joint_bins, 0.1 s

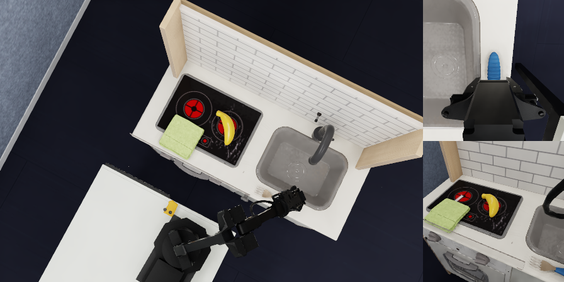R joints -37 30 20 0 39 48, 262 -200 29, -1 2 -100, -100 -8 1, 41. Camera 147 0 1445, 11 6 -99, 50 -86 1

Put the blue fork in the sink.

128 130 128 128 126 128 187
